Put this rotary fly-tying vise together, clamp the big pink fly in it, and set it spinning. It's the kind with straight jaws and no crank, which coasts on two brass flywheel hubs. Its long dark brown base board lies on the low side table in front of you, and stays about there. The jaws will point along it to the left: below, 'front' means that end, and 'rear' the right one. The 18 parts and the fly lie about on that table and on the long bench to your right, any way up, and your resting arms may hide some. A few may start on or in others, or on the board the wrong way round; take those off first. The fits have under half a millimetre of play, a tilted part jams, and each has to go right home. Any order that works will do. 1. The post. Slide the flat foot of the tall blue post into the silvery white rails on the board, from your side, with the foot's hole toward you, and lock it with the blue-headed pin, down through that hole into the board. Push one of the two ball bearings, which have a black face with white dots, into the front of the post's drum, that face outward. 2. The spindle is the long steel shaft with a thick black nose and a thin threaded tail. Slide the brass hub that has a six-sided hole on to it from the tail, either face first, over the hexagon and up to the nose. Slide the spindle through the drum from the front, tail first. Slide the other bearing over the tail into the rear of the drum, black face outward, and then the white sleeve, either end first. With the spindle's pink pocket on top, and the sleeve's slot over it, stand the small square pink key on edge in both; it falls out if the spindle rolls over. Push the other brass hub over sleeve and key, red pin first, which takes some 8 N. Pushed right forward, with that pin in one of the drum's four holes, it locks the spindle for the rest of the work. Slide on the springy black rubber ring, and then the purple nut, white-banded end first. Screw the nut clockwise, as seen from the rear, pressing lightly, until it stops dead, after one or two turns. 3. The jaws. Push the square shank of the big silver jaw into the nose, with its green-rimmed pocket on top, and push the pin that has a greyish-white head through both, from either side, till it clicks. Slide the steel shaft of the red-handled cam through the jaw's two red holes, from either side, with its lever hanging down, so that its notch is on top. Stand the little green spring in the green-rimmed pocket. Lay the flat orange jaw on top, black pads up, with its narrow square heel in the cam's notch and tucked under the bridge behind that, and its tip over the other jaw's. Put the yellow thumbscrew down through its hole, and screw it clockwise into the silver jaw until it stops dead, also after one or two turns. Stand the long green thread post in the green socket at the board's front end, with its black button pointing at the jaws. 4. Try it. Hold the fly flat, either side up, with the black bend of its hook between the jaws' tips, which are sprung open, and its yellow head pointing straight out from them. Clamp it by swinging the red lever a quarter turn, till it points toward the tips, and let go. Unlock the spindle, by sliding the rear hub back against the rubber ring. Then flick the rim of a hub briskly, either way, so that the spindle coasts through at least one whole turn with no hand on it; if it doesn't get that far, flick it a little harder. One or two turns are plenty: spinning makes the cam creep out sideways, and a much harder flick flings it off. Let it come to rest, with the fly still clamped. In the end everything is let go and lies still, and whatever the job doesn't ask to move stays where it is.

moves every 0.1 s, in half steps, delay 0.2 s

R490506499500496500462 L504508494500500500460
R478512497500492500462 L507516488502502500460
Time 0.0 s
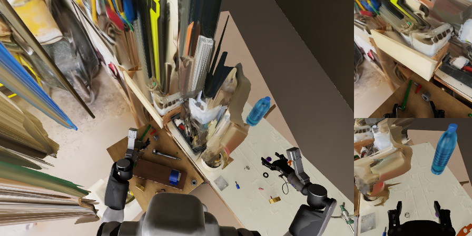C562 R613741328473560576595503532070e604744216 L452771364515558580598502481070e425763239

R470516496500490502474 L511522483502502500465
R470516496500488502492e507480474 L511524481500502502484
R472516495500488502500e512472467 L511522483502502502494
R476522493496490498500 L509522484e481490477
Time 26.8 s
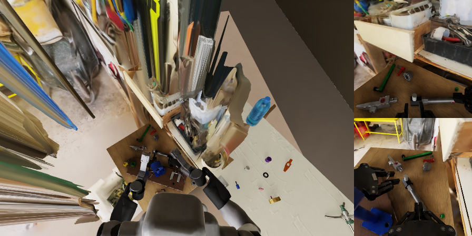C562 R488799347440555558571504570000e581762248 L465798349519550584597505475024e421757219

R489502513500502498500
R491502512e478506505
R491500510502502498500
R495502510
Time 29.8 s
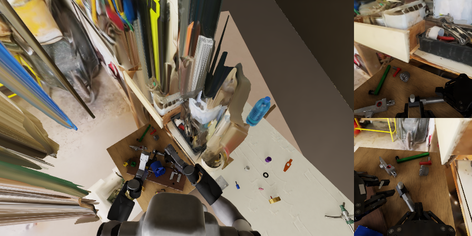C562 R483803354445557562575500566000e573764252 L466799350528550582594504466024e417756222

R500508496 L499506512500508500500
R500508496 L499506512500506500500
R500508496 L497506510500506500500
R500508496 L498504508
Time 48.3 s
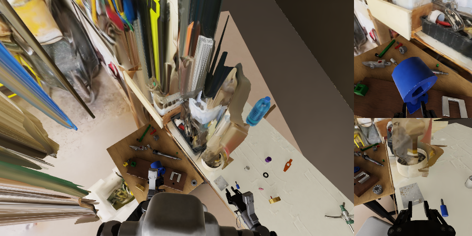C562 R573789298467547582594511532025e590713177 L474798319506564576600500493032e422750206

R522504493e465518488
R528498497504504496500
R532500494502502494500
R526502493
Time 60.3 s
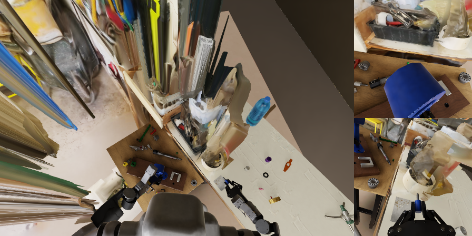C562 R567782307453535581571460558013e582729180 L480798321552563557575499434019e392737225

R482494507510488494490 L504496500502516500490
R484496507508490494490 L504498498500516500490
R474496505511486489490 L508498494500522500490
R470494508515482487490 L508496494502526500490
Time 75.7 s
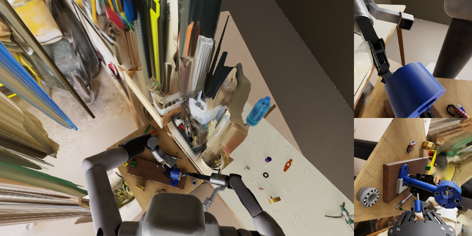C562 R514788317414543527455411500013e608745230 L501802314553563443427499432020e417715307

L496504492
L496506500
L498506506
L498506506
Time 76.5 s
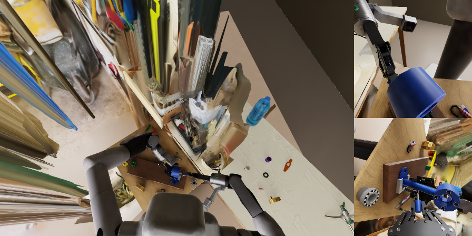C562 R514788317414543527455411500013e608745230 L503800315553562443427500432025e419713308

L496508506
L494508506
L494508506
L494508506
L494508506
L494508504
L494508504
L494508506
L494508506
L494508504
L494508504
L494508506
L496506500500498502508
L496504496500498502508
L494504494500498502505
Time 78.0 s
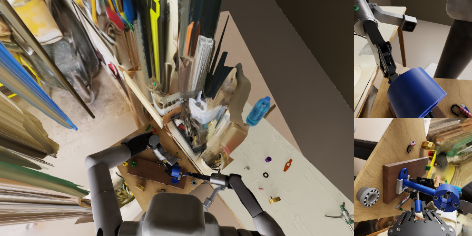C562 R514788317414543527455411500013e608745230 L504800316553562443426500432026e420713309

L492506492
L490510495
L490510495
L488510495
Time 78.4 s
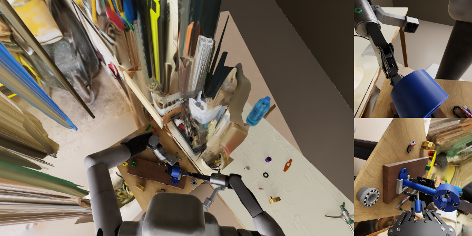C562 R514788317414543527455411500013e608745230 L505800316554562444427501431033e419712309

L488510495
L490510495
L490510495
L488510495
L488510495
L490510495
L490510495
L488510495
L488510495
L490510495
R500498492504494496490 L482502501
R499494482506490492490 L476496509
R497490478506488492490 L473490513
R499492478506488492490 L471492515
R499494478508488492490e522476509 L471490515
R499492480508490494490e525474511 L471494517500494504500e492476502
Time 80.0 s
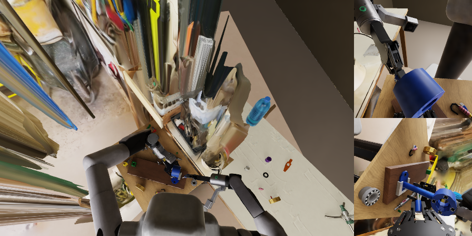C562 R514787313415547523451413494013e610743231 L503797318554562443427501431033e418711309

R499492480506490492490 L469496518500490502500e486474499
R499492480506488492490 L465500518500488502500
R499492480506488494490 L465500514498488502500
R499492480506490494490 L469500512498488502500
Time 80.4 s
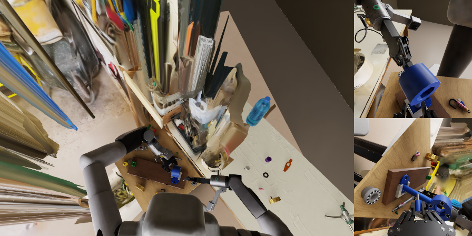C562 R514786310416550519447417486013e613739232 L500793323558562447431503428033e416707309

R499494484506492494490e516480509 L474502509498492504500
R497496484506490494490e517478513 L472504509498490502513
R499496482508488492490 L471504511498486500513
R497492482509488490490 L467504516498482500508e475486489
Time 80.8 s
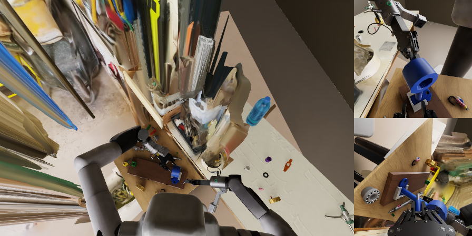C562 R514785306417553516444420479013e615736233 L496792326563561452437503422035e412705307

R495492480509488490490 L469502514498482500500e477484489
R497494486506490494490 L472508503498490504500
R497496488506490494490e509486516 L472508505496490502500
R496498490508490492490e511484517 L472506509496486500500
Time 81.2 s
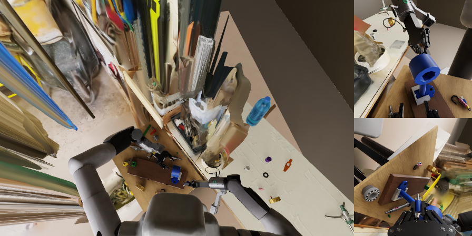C562 R514784303420558512441425470013e617734235 L493790331570559460447505415045e408703305

R493496488509488490490 L467508516498482502500
R495496488509488490490 L469508512498482502500
R496496492508492494490 L476508503498488502500
R494498494508492494490 L474508505496488500500
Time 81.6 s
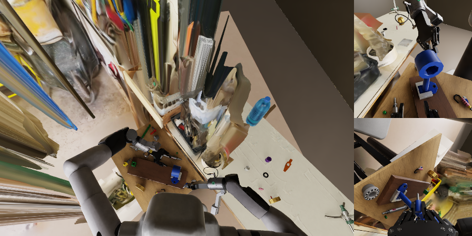C562 R513783301423563510439431462013e618732238 L489789335575558467457505410045e405703303

R494500494509490490490e505492520 L472510509496486500500
R490496493509490490490e503492524 L467512512498482500500
R492496494511488489490 L469512512498482500500
R494498496508492496490 L476512501496490502500
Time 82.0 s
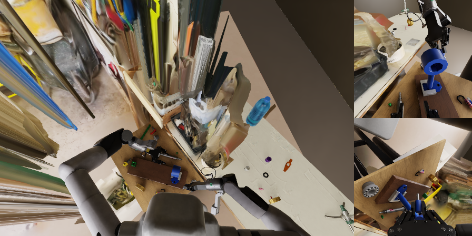C562 R512784299426567509437437454013e619732240 L486788339579556475466506406045e401702300

R492498498508494496490 L476514501496490502500
R490502499508492492490 L474514507496484500500
R486500497509488490490e498500530 L469516512496482500500
R486498501512488491490e500494532 L470516510496482500500
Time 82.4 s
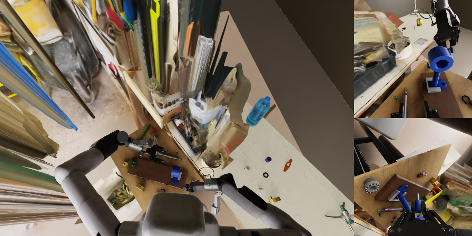C562 R512784299430571509437444447013e618732243 L483788343582555484477506403045e398702297

R494498502508492494490 L478514501496490500500
R494500502508494494490 L478516499496490500500
R488502503512492491490 L474518507498486500500
R484502503512490491490e494504530 L468520510496482500500
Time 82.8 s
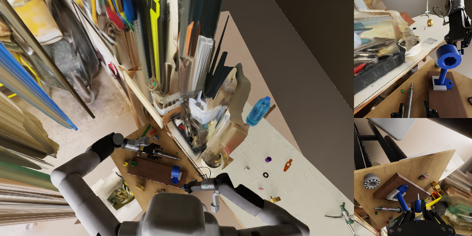C562 R510784299434575509437452440013e618732248 L480788346585553493488506401045e395703295

R482502503512490491490e494498536 L470518508496482500500
R490500504508492494490 L478518499496490502500
R488500505508492494490 L480518499496490500500
R486506509510492492490 L476520507496486500500
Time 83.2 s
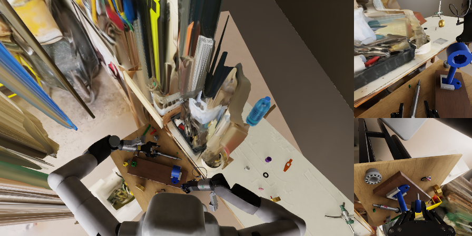C562 R508786300439578511438460433013e616733252 L476789351586551503500506400045e393704292

R482506509512492491490e490500535 L470524510496484500500
R485506511512492491490e492494540 L470524510496482500500
R490502508510492494490 L476522501498488500500e489514483
R489504511510494494490 L478522499496490500500
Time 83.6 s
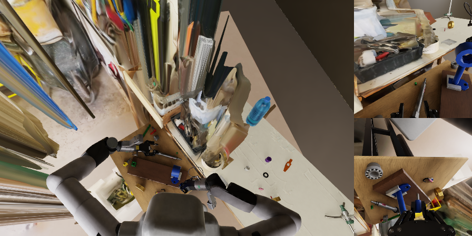C562 R506787301443581513439469427013e614734257 L473790355586549512511506401045e392705291

R487508511510492492490 L476524503496486500500
R483508511510492492490e486494541 L470528510496484500500
R483508513512492491490e488488547 L472528507496484500500
R489506513512492491490 L478524503496488502500
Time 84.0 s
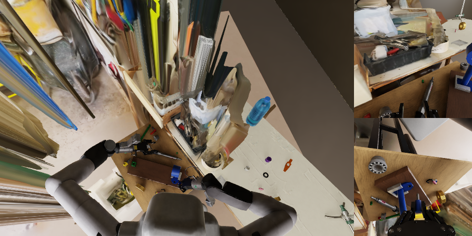C562 R504788303447583516441478422013e611735262 L470791358586547521521505402045e391707289

R487506513510494494490 L478524501496488500500
R487508511510492492490 L476526503496486500500
R485510511512492491490e482488543 L474530503496486500500
R483508513512492491490e484480547 L472530505496486500500
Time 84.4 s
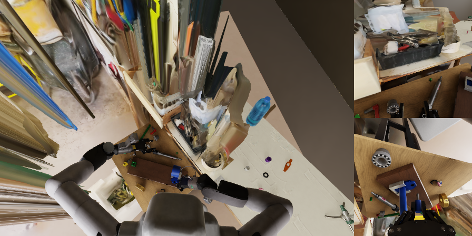C562 R502790306451585520444487418013e609734269 L467793362584546530532505405045e390708288

R489506515510492492490 L476528503496488500500
R491510510506494494490 L480528501496488500500
R494518504504498496490 L482526501498488500500
R494518502504498498490e495484522 L482526499498490500500
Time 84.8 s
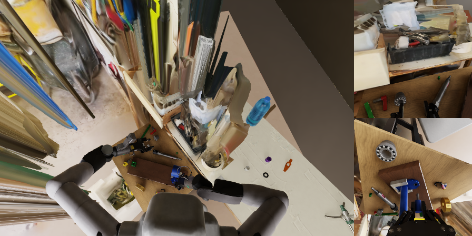C562 R500792308455586524447496415013e606732275 L463796366581544539542503409045e390710287

R494518500e495478526 L484524499496492500500
R498514504504496496490 L486524499496492502500
R496512504 L488524497496494502500
R494512502 L488524495496496500500
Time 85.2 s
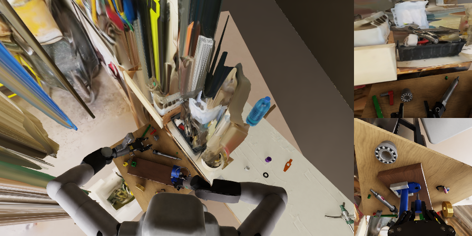C562 R499796309456586525448499414013e605731278 L460798369578543546550503413045e390711286

R496510500502498498490 L490520493496496500500
R498504498e497484516 L496520492
Re499480518 L500520494496498502500
R498498504 L500522494
